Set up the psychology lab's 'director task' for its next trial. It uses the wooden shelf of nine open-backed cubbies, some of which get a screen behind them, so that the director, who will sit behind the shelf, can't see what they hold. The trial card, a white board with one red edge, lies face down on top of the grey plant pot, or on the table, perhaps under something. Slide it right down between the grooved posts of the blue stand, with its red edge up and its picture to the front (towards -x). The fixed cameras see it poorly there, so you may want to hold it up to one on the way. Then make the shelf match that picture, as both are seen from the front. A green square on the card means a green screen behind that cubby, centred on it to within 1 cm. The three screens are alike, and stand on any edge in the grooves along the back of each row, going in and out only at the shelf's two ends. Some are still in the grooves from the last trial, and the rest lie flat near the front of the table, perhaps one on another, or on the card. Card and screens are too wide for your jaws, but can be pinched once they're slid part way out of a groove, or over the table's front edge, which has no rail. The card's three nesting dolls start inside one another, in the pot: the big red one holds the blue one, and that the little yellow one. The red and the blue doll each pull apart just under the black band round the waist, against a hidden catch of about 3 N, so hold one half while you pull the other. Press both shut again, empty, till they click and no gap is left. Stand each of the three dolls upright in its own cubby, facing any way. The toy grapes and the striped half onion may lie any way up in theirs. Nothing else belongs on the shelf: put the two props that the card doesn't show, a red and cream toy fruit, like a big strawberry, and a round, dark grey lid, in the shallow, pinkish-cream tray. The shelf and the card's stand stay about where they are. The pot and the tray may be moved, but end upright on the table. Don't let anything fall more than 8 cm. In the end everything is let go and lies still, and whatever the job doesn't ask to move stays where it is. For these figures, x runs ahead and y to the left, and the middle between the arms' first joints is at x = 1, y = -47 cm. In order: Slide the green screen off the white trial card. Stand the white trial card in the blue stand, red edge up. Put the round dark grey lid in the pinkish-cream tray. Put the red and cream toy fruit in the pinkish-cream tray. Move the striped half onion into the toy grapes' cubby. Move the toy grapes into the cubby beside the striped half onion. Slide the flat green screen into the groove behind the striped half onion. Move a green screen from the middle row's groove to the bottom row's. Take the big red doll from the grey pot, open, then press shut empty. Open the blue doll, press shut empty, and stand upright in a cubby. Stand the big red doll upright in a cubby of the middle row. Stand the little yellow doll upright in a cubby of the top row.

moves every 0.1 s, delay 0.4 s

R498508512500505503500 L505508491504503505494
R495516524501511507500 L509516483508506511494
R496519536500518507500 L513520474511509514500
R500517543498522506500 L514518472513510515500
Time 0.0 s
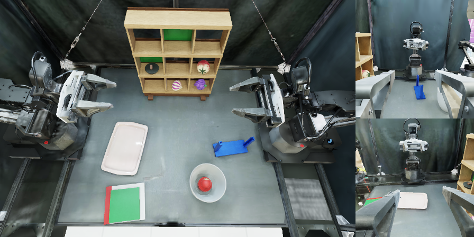C563 R538599317400496501501499600061 L458597318599490501500504600061

R505512541496523503500 L513517471513510515500
R507510537496523501500 L512515471513510514500
R510507533495522498500 L511515471513510513500
R511506531494523496500 L511516471512511514500
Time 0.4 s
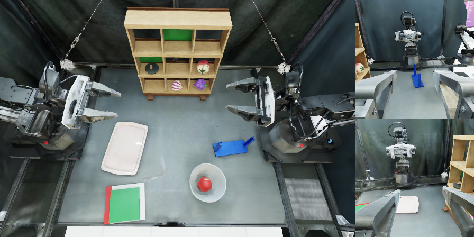C563 R537604325401489513514498599061 L461605313600504494506495600056

R513501529493522496500 L509516471512511514500
R513497526493522496500 L509516471513511514500
R516494524493521495500 L507515472513511513500
R518493521492521494500 L507515473513511512500
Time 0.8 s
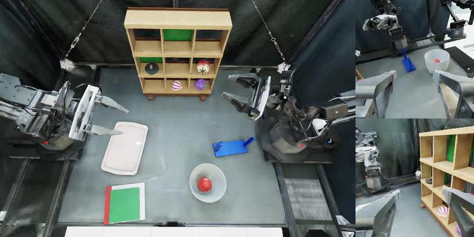C563 R539607337409490540540501592061 L465613303595525483521483596056

R521491518492521494500 L506514474512511512500
R523489516492520494500 L505515473512511513500
R524489514492519493500 L504515473511511513500
R526488513492519492500 L504514472511512513500
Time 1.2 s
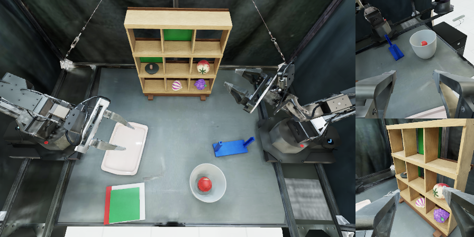C563 R545608346422500562562502578061 L467622294586546477538474589056

R516491507495512495500 L504514473510512513500
R507492503498506499500 L502515473510511513500
R500494500 L502515473510511513500
R499494500 L501516473510512513500
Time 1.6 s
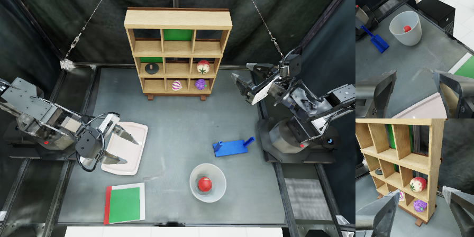C563 R553606352440514579580501560061 L468631286572565475555469578056

R498494500 L501516473510513513500
R497494499 L501516474509513513500
R497495499 L500516473508512513500
R498497500 L499516473508512513500
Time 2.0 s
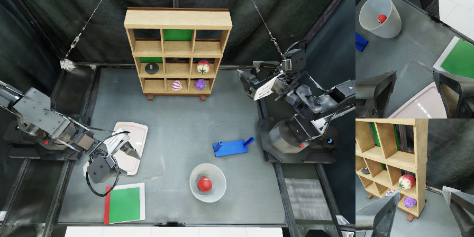C563 R556605354447518583584500553061 L468640278554581477571471565056

L499516473508513513500
L498517473508514513500
L497517474507514513500
L497516473506514513500
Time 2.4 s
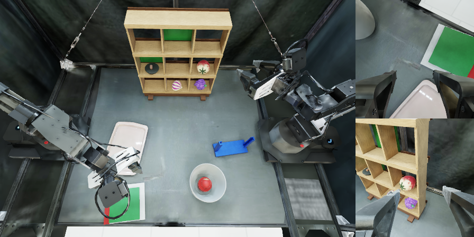C563 R556604353447518583584501554061 L467650270534592481584478549056

L497516474506514513500
L497515475506513513500
L498507481503509508500
L499505484502507506500
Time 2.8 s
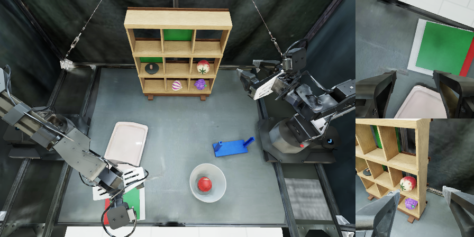C563 R556604353447518583584501554061 L466660263513598488594491532056

L500504485502507505500
L500505486502507505500
L500500487501506503500
L502499489499504501500
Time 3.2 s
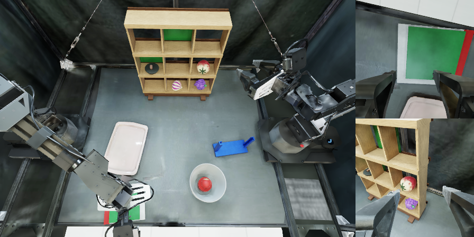C563 R556604353447517583584501554061 L464668257496600496598505519056

L503497491498502499500
L502497493
L503497493498501497500
L503498494498501498500
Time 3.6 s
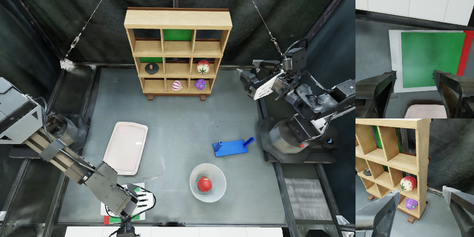C563 R556604353447517583584501554061 L463674255488599500598512513056

L501498494
L501496496
L501494496
L500492496
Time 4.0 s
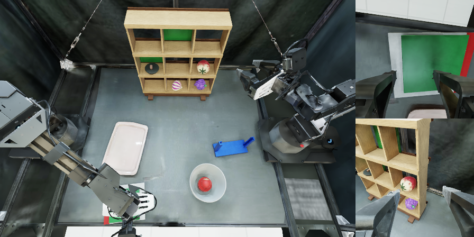C563 R556604353447517583584501554061 L463676254488599500598512513056

L500491496
L500491496
L500491496
L500492497
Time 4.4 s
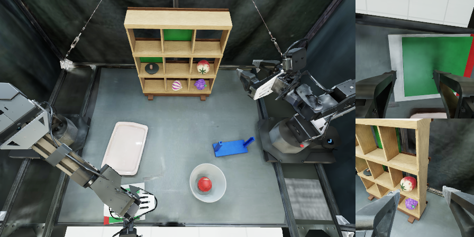C563 R556604353447517583584501554061 L464678254488599500599512512056

L501492497
L500493497
L501495498
L501497500
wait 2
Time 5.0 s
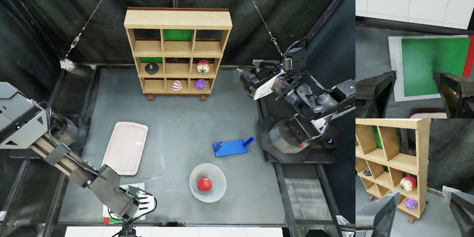C563 R556604353447517583584501554061 L463677253489599499599511512056

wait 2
L500503500
L501507500
L500510500
L499513501
L498513503
L498515503
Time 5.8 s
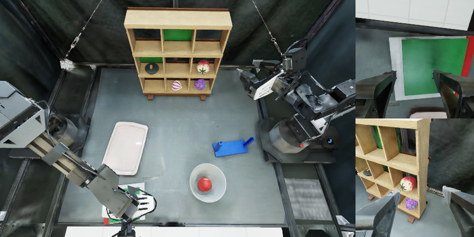C563 R556604353447517583584501554061 L464676252489599499599511511056

L498515503
L498514503
L497512504
L497511504
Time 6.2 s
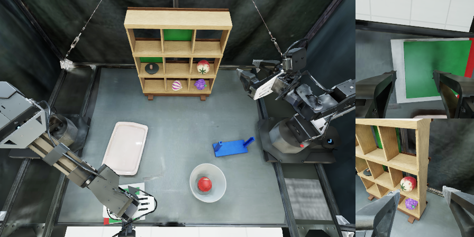C563 R556604353447517583584501554061 L464677252491600498599509511056

L497511504
L497511504
L497511504
L497510504
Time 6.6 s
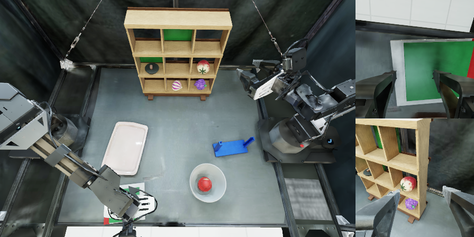C563 R556604353447517583584501554061 L464678252491600498599510511056

L497510504
L497510503
L498510504
L497510504
L498510504
L497510504
L498509503
L498510504
L498510504
L498507504
L498504504
L498501504501500501500
L498498503
L499498503
L499499503
L494500502
L490500501
L485500501
L481500499
L479500498
L478500498
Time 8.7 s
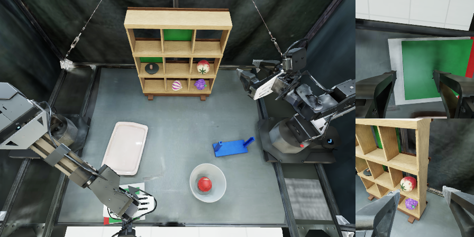C563 R556604353447517583584501554061 L463678253490599498599510511056

L479499497
L479500498
L479500498
L479500498
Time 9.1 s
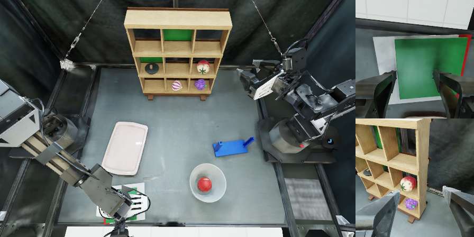C563 R556604353447517583584501554061 L458678253490599498599510510056

L478500498
L480500498
L479500499
L479500499
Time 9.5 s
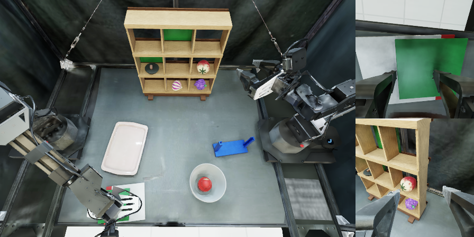C563 R556604353447517583584501554061 L451678252490599498599510510056

L480500499
L480500499
L480500499
L480500498
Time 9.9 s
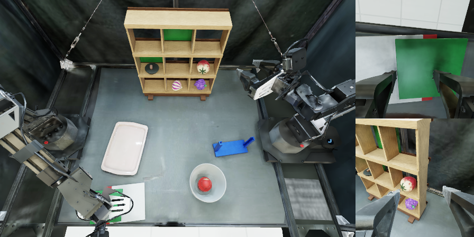C563 R556604353447517583584501554061 L444678251490599499599510510056

L480500499
L482500499
L486500499
L492501500
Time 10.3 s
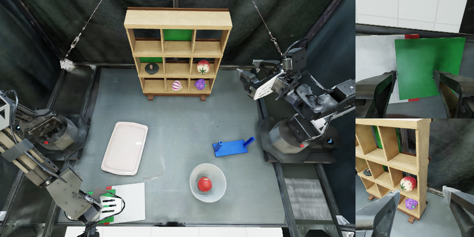C563 R556604353447517583584501554061 L438678251490599498599510510056

L493501500
L492501500
L490500500
L489501500
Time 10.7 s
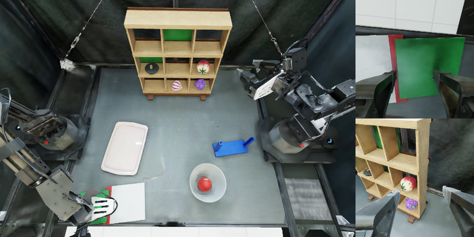C563 R556604353447517583584501554061 L432678250490599498599510510056

L492501500
L494502501
L497501500
hold
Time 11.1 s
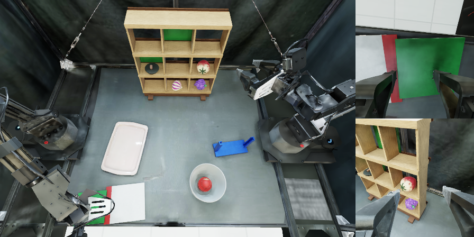C563 R556604353447517583584501554061 L430678250490599498599510510056

hold
hold
hold
L502497501
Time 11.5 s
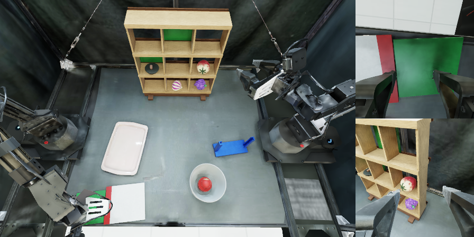C563 R556604353447517583584501554061 L429678250490599498599510510056

L504493501
L505481502500502499500
L507471501499505499500
L511476502497513498500
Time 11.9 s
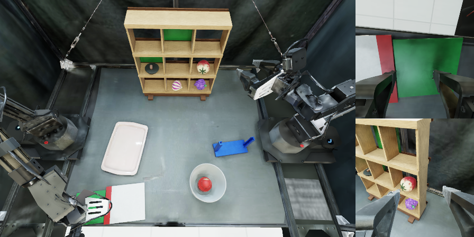C563 R556604353447517583584501554061 L428678250490599498599510511056

L514486503496519497500
L515495504497521497500
L513499506497521497500
L512500508497521497500
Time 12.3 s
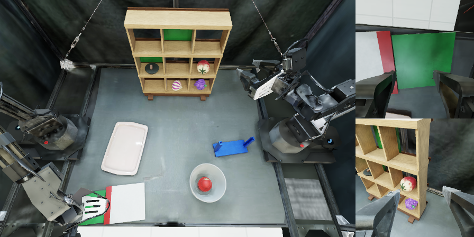C563 R556604353447517583584501554061 L428672251489599499599511506056

L512500509497521497500
L512501509498521497500
L511501509498521498500
L510501509498522498500
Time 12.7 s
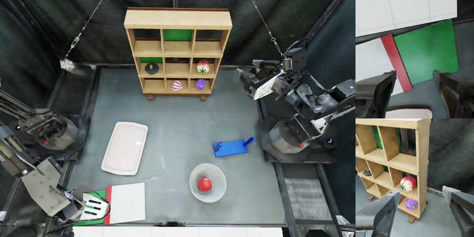C563 R556604353447517583584501554061 L432670252492600498597507479056

L510501510498521497500
L510502509498521497500
L509502509499521497500
L509502509499521498500
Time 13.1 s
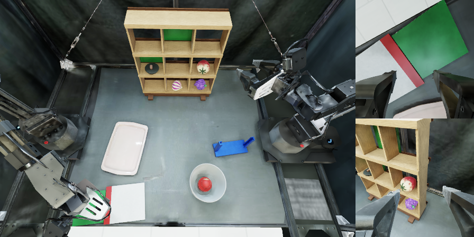C563 R556604353447517583584501554061 L435670255495600496588502452056

L509501509498521498500
L509501510498521498500
L509502510498521497500
L508503510499521497500
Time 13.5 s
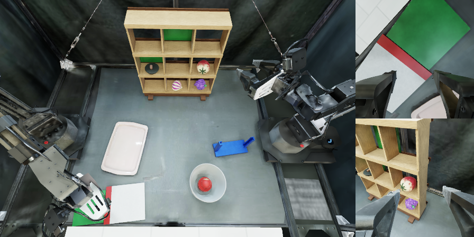C563 R556604353447517583584501554061 L438670257498600494571498429056

L507502509499521497500
L507502509499521497500
L506503509499521498500
L507509508499518498500
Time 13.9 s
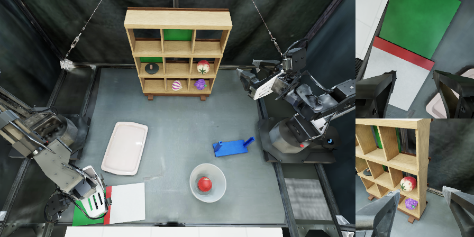C563 R556604353447517583584501554061 L440670259500600492548493412056

L505515508499514499500
L503515506500508500500
L500517505501503501500
L499517504
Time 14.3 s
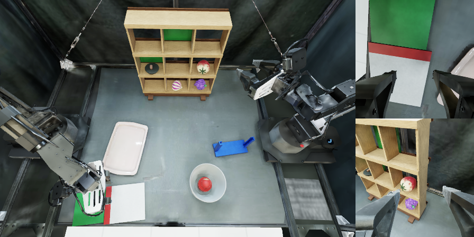C563 R556604353447517583584501554061 L443670261502599490521490403056

L499516504
L499515504
L499512503
L499513504
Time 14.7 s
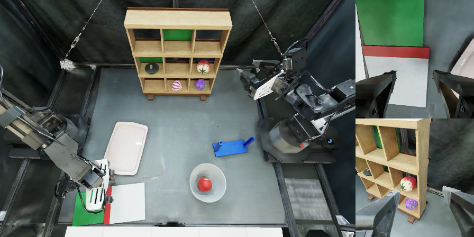C563 R556604353447517583584501554061 L444673262504599488511488401056

L499513504
L498512504
L499509504
L498508504
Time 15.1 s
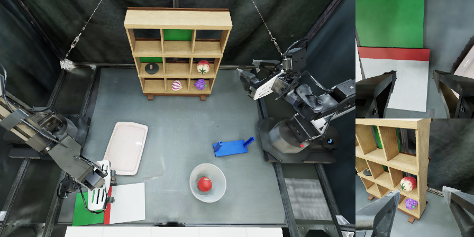C563 R556604353447517583584501554061 L444676262504599488511488401056

L498507505
L498507504
L500505503
L500503503
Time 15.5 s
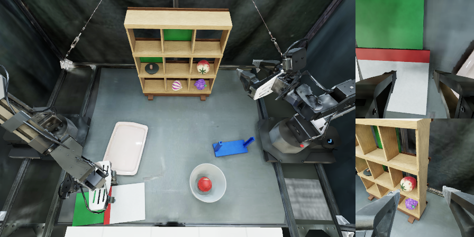C563 R556604353447517583584501554061 L444677262504599488511488401056

hold
hold
hold
hold
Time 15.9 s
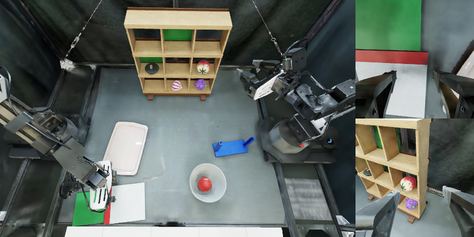C563 R556604353447517583584501554061 L444679263502599489511489401056

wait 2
L500499495
L501498489
L502498483500496500500
L503498477499493500500
L503498475499491500500
L503498474499491499500
L503498474499490499500
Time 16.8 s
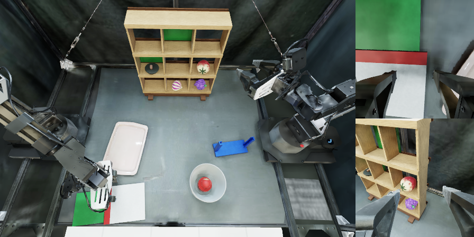C563 R556604353447517583584501554061 L444679263502599490513490401056

L503498473499490499500
L503498481499494499500
L504498482499495499500
L504498482499495499500
